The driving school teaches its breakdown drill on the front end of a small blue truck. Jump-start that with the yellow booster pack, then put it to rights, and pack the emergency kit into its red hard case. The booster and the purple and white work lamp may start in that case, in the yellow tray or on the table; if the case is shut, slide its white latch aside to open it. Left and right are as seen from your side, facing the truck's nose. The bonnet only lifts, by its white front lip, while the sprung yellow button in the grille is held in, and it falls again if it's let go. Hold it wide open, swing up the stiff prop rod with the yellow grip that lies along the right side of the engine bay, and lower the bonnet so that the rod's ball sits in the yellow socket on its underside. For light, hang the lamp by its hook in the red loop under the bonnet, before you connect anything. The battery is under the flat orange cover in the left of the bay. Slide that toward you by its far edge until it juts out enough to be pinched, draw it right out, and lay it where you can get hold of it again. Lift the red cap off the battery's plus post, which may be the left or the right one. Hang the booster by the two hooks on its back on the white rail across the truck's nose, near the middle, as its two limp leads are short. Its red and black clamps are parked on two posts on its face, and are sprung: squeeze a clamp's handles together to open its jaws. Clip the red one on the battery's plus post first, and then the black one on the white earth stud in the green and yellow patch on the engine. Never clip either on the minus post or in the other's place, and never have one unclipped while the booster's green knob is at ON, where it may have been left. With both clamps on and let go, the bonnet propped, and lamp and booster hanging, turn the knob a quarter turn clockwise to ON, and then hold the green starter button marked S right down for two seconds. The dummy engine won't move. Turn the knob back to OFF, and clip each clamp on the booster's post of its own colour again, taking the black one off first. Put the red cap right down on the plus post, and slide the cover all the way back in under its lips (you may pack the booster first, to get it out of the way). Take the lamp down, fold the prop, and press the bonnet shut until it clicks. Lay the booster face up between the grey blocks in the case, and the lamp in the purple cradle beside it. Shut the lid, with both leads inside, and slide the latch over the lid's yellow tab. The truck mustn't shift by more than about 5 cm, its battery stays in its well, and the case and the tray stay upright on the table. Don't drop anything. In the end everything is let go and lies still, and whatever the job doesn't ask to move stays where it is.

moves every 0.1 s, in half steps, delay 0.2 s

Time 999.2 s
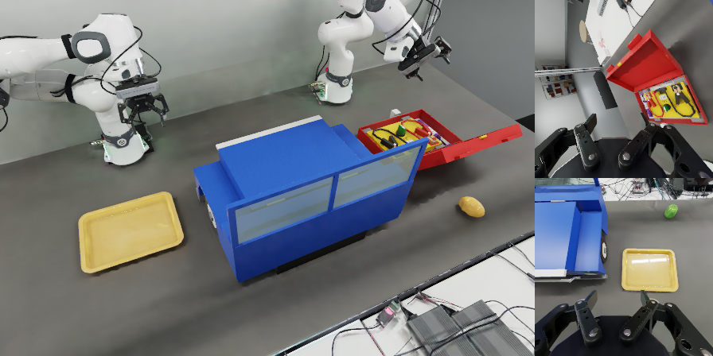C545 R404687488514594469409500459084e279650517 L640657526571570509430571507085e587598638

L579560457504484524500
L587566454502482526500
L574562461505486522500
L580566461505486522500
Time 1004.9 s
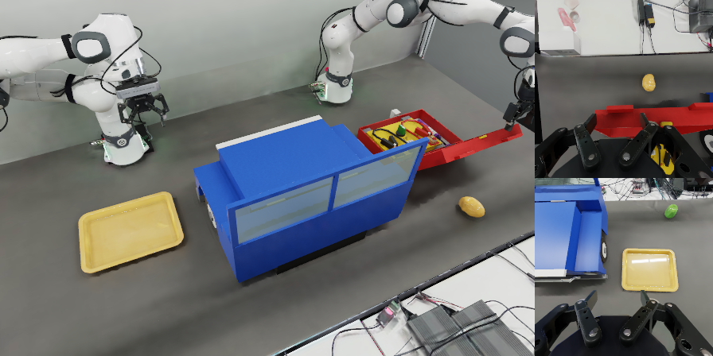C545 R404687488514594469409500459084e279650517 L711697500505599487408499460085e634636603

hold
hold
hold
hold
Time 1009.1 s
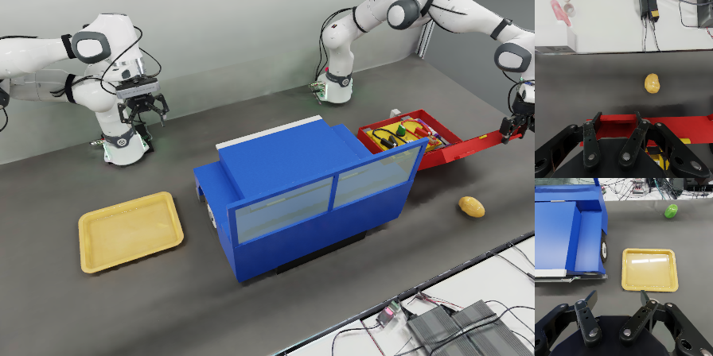C545 R404687488514594469409500459084e279650517 L711709499506599487408500460067e635638603

L498504504
L498504504
L498504506
L491492519
L486480531502500502490
L474456560
L464434587506500504490
L451418612508500505490
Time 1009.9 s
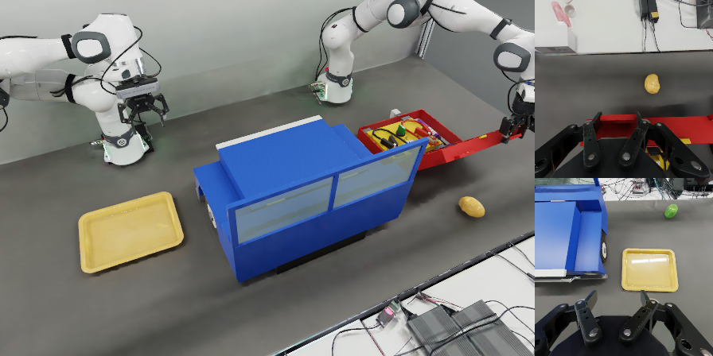C545 R404687488514594469409500459084e279650517 L711708499506599486408500460067e634635604

L443412630510500505490
L441420634510500505490
L441432630508500505490
L448448614506502506490
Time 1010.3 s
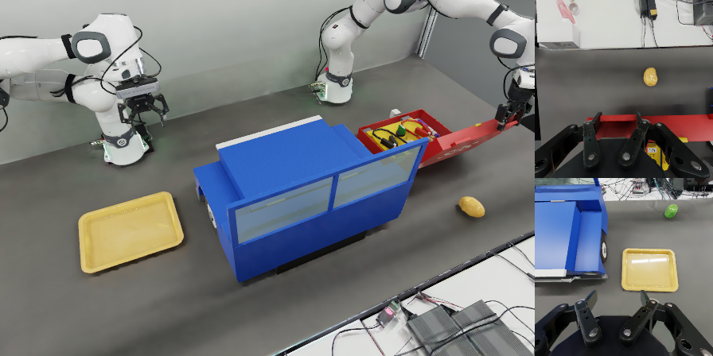C545 R404687488514594469409500459084e279650517 L707700509506599488409501460067e630624611

L447460608506502506490
L449466606504502506490
L452474595504502506490
L451478600505502508490
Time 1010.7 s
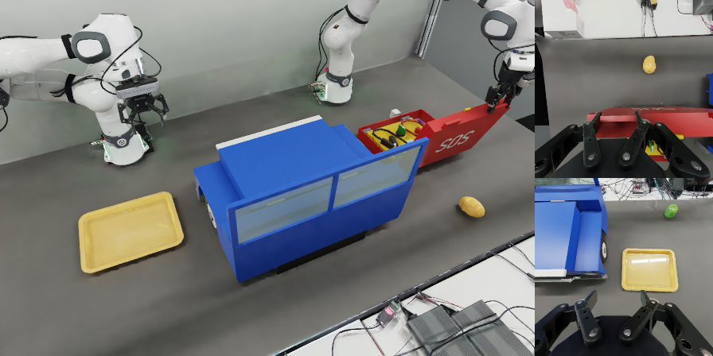C545 R404687488514594469409500459084e279650517 L701692523506600492409502459067e623613621

L449482604503502508490
L452488595503502508490
L451492600503502508490
L451496602502500506490
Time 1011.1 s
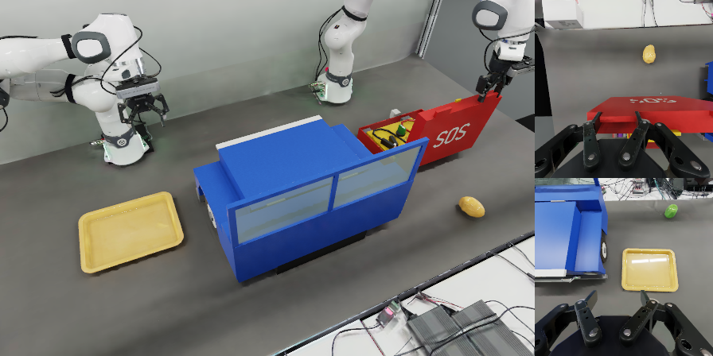C545 R404687488514594469409500459084e279650517 L696689535505600495409502459067e616606629

L454500591500500506490
L454506593500500506490
L452510595500502506490
L456512587500502506490
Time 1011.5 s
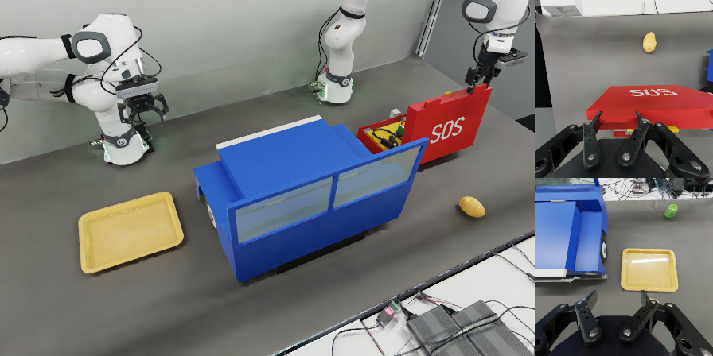C545 R404687488514594469409500459084e279650517 L691688547504600497409502459067e608601636

L456520589
L456524589
L459524579498502504490
L459530579
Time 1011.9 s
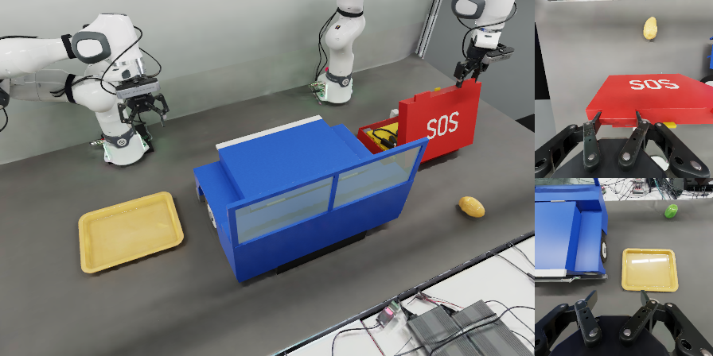C545 R404687488514594469409500459084e279650517 L686689560503600499409502459066e600598642

L461534577496502504490
L466532564
L466538562496502504490
L466540562
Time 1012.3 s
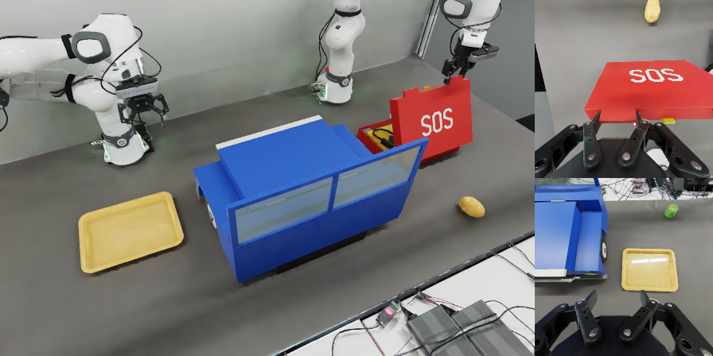C545 R404687488514594469409500459084e279650517 L680694572501600502409502459066e593597648

L471536552
L471540550494502502490
L473544550
L477540542494502500490
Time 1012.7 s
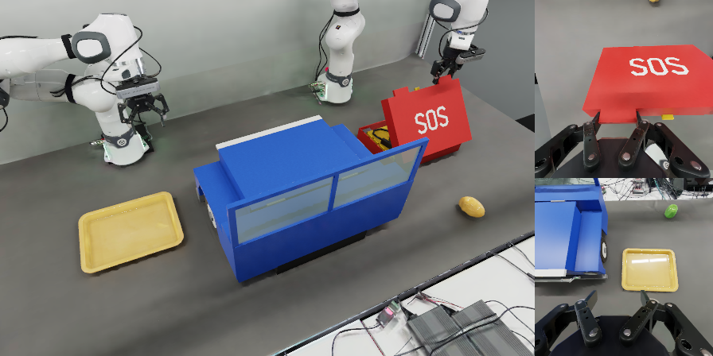C545 R404687488514594469409500459084e279650517 L675701583499600504409501459066e588596653

L477544540494502500490
L479546540496502500490
L480540531
L482544529
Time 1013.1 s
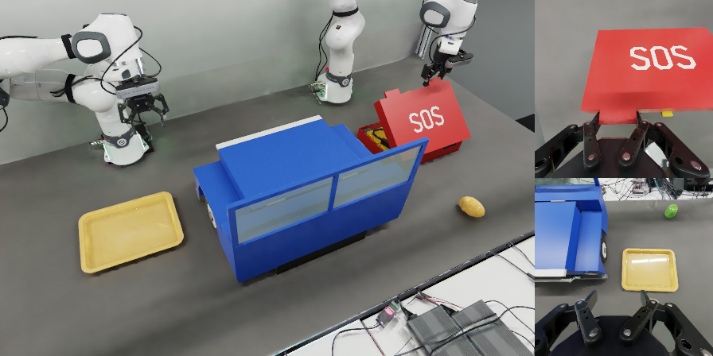C545 R404687488514594469409500459084e279650517 L671710593498600505409500459066e584596656

L482548529496502498490
L486542523
L486546523
L486552523498504500490
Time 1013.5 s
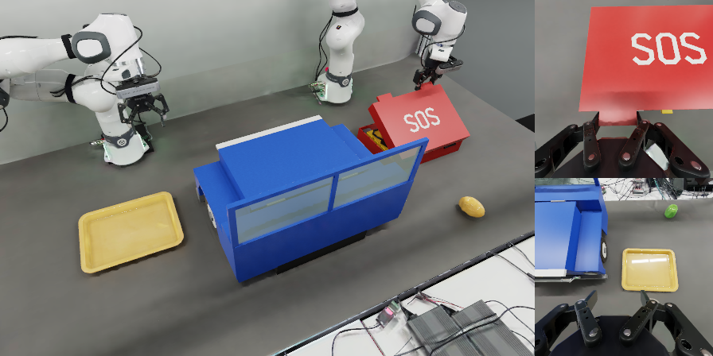C545 R404687488514594469409500459084e279650517 L667720600497600506409500459066e584596657

L487548519
L487558519
L489560519502504504490
L491550513504504504490
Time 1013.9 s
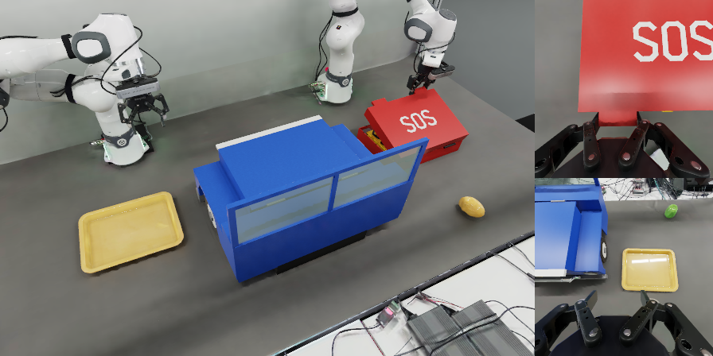C545 R404687488514594469409500459084e279650517 L665730605498600505409501458066e585596656

L495548508504504504490
L496542506504504504490
L498538502502504504490
L500526500
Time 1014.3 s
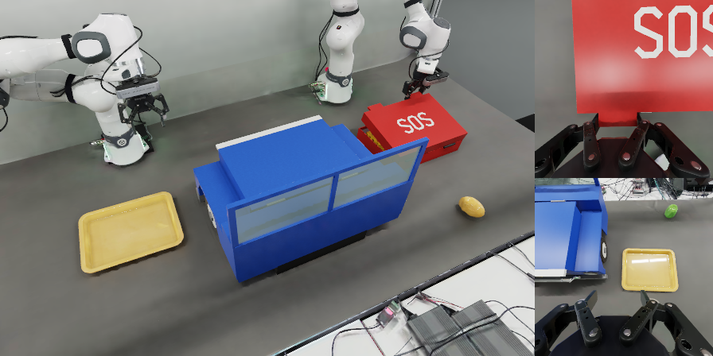C545 R404687488514594469409500459084e279650517 L664738608498600506409501459066e589596654

L500522498
L500518498
L500518498
L500518498502502504490
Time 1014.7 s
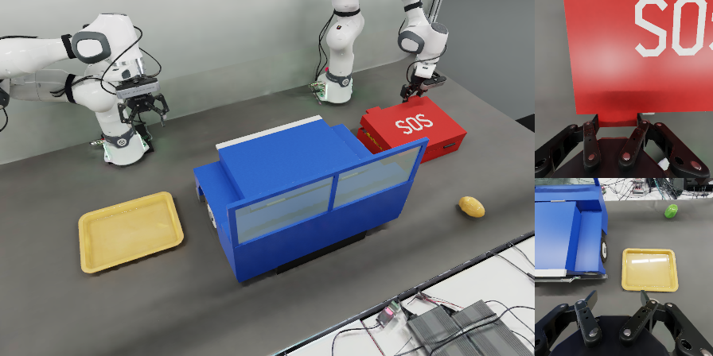C545 R404687488514594469409500459084e279650517 L663743609498600507409501459066e592596652

L500518498
L500520498
L500518498
L502512496
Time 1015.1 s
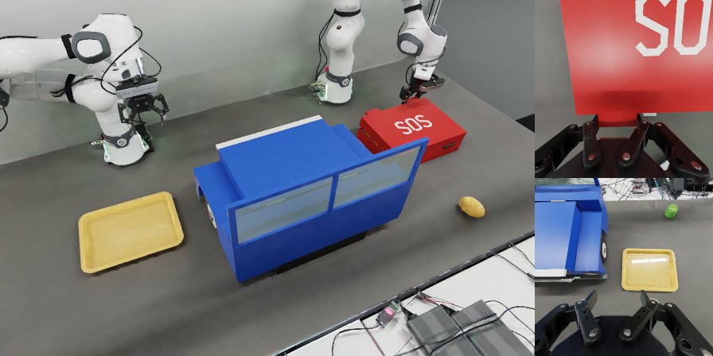C545 R404687488514594469409500459084e279650517 L663745610498600507409501459066e594597651

L502506496
L502502496
L502500494
L502500494
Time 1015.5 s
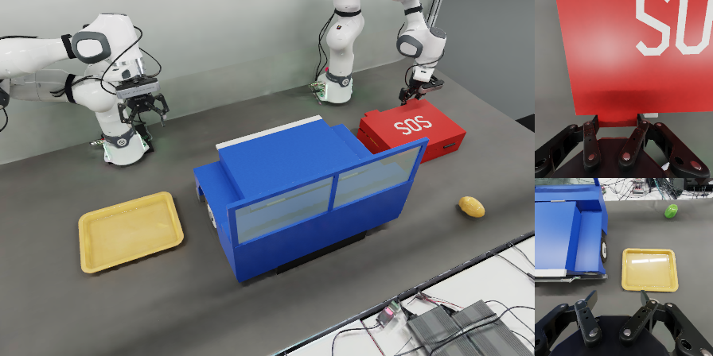C545 R404687488514594469409500459084e279650517 L663747610497600507409500459066e596597650

L502500494
L502500494
L502500494
L502504496
L500508498
L500510498
L500512498
L500510498
L500506498
L500504498504502502519
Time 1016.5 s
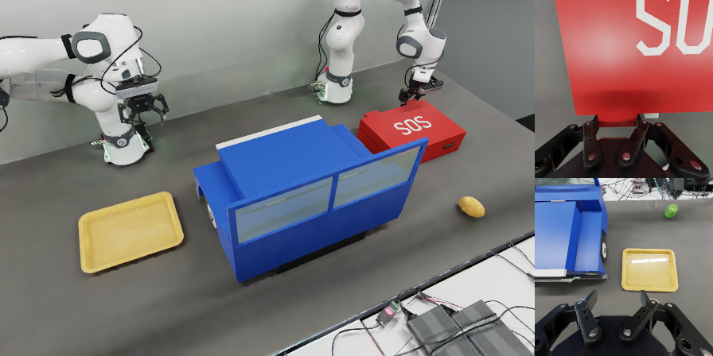C545 R404687488514594469409500459084e279650517 L663748610497600507409500459066e597597650

L500502498504502502519
L500502498502502502519
L504500496502502502514
L513494489
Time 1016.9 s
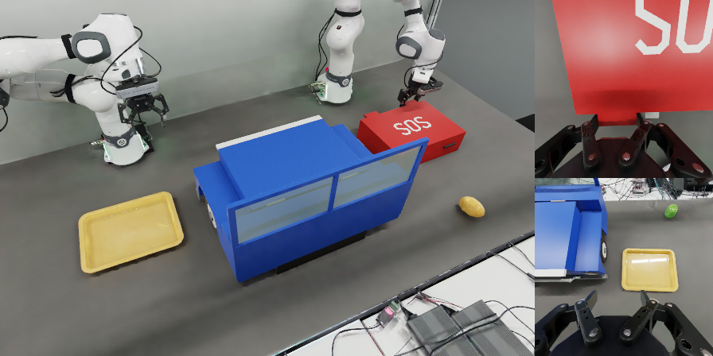C545 R404687488514594469409500459084e279650517 L662749611496600508409500460077e597597649

L517492487
L517492489
L515494491
L512498495
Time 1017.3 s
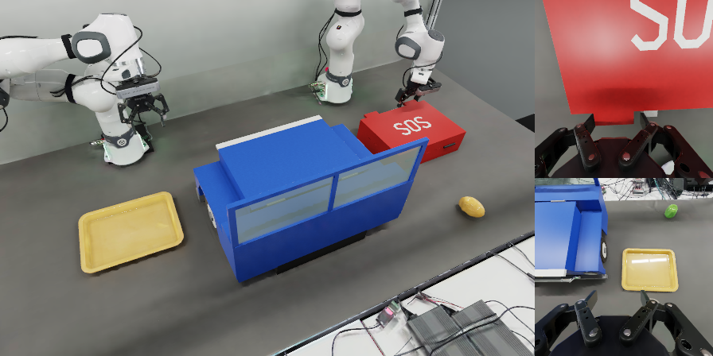C545 R404687488514594469409500459084e279650517 L661749611496600508408500461085e598597649

L506502500
L502504500
hold
hold
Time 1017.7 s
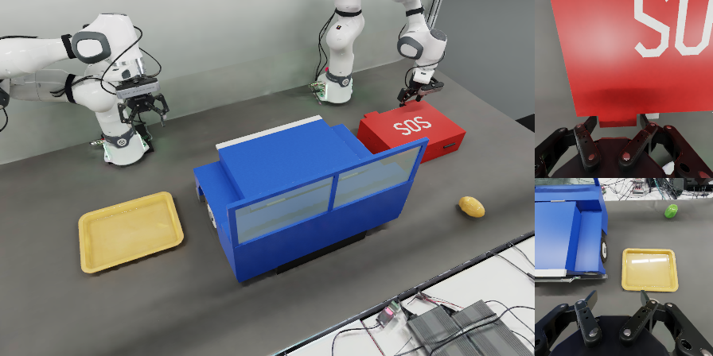C545 R404687488514594469409500459084e279650517 L663749610496600508408500460085e598597649

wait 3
L502474500
L502450498
L500438506492492505500
L495430514487486509500
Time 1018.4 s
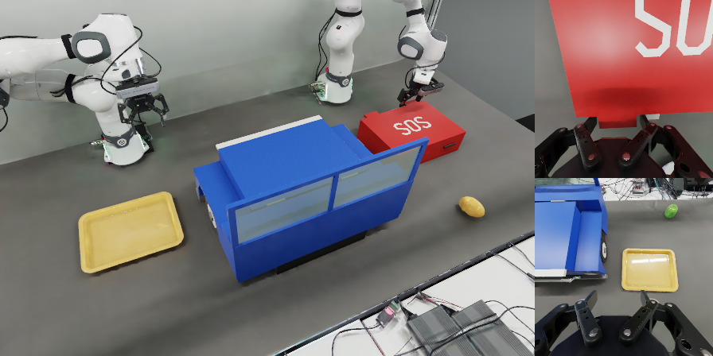C545 R404687488514594469409500459084e279650517 L663749610496600509408499460085e598597649

L488436525477478514500
L480446531467474520500
L476456532463472523500
L476464530461470523500
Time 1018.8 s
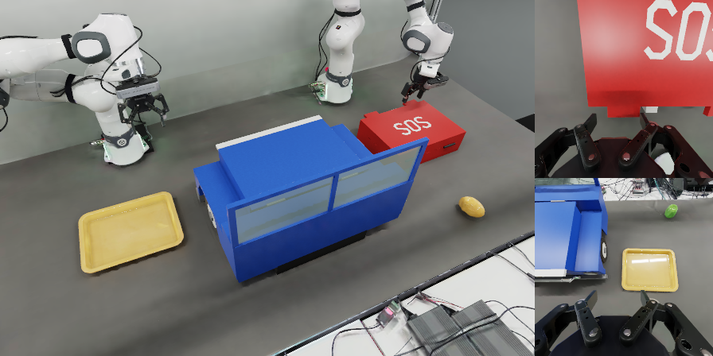C545 R404687488514594469409500459084e279650517 L664742613490599505412493453085e595597652

L476474524461470523460
L477478516461470523460
L481486509461468521460
L486490505459468521460
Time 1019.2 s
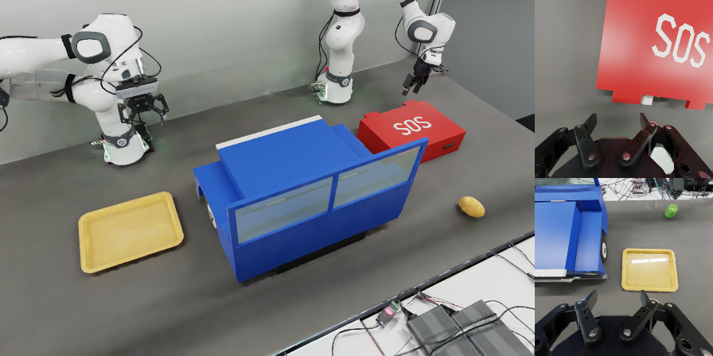C545 R404687488514594469409500459084e279650517 L663740619478597488423475441077e593596658

L492496505459468521460
L494504506461468523460
L500510506463468523467
L504516506463468523482
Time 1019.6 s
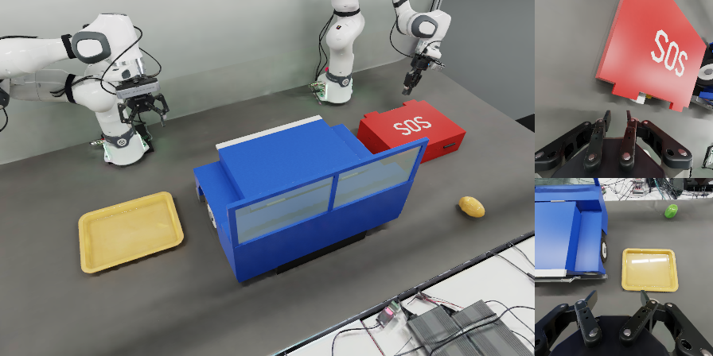C545 R404687488514594469409500459084e279650517 L660739621470590467438456435026e595597660

L506520504465468522495
L508522501465468522500
L510526497465466520500
L512530495463466521500
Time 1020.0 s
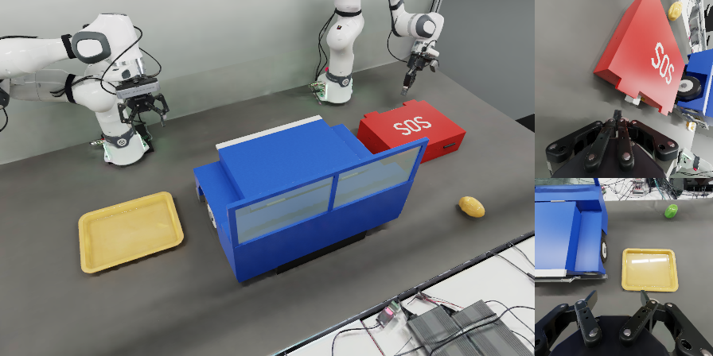C545 R404687488514594469409500459084e279650517 L658741623466579448457438434000e602598658

L511534491463466521500
L513536489465466518500
L515530491475474512500
L515528491476478508500
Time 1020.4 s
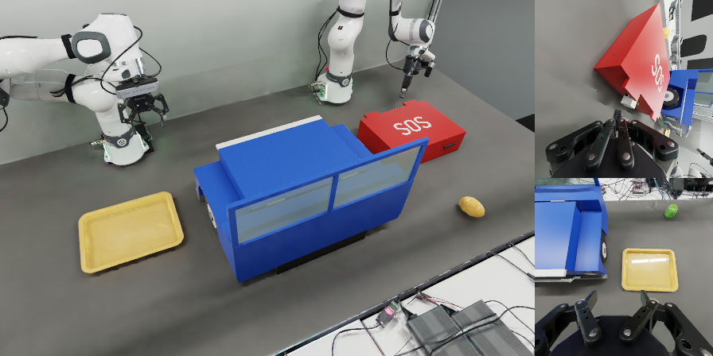C545 R404687488514594469409500459084e279650517 L657744622466565431477424439000e615601654

L517520487478478505500
L517516485478478503500
L517516487478478503500
L515516487478478503500
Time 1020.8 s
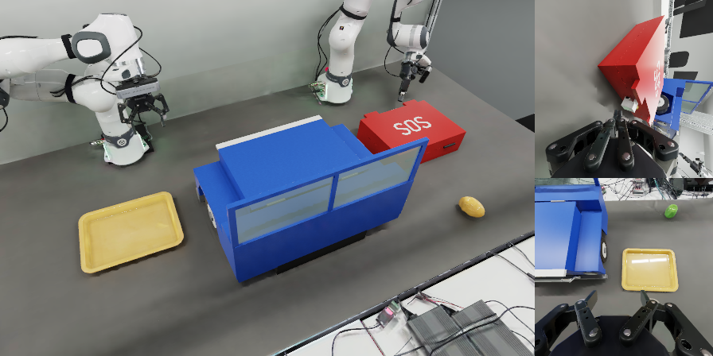C545 R404687488514594469409500459084e279650517 L657749622468555423490417445000e626606651

L517518487478478503500
L517516487484482499500
L517512489488486497500
L517506489489490493500
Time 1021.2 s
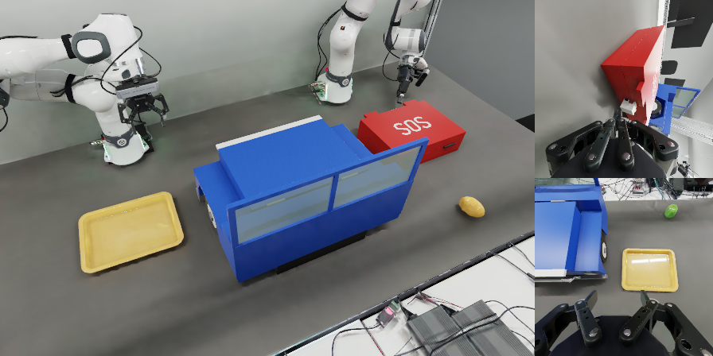C545 R404687488514594469409500459084e279650517 L656751621471548417499413450000e632610650

L519500487491490491500
L519496489491490491500
L519496489491490491500
L513498491493492492500
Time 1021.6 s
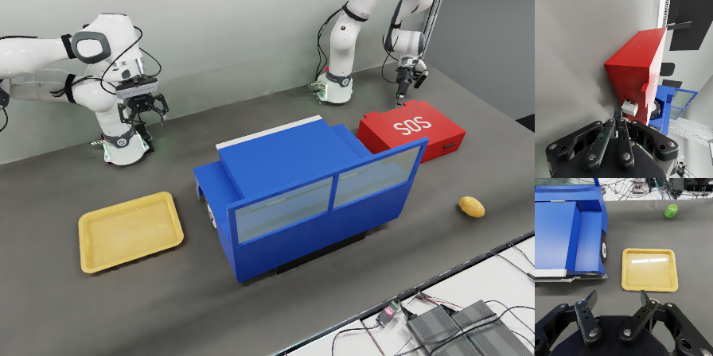C545 R404687488514594469409500459084e279650517 L656752621472546416501413452000e635612649

L506498496496496496500
hold
L496500498
L496502498
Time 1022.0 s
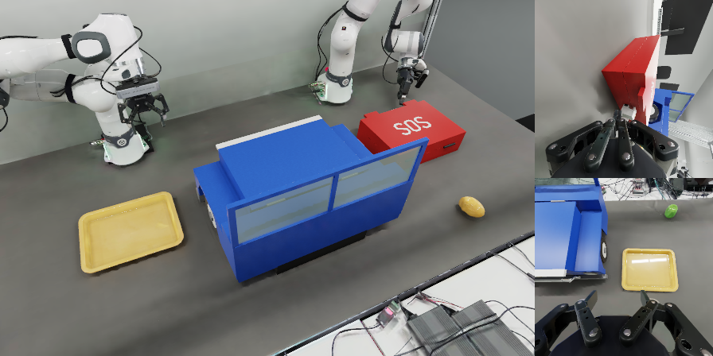C545 R404687488514594469409500459084e279650517 L659752620476544414500411454000e636612651

L496502498
L496502498
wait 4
L495504486
L492510472
L487516461
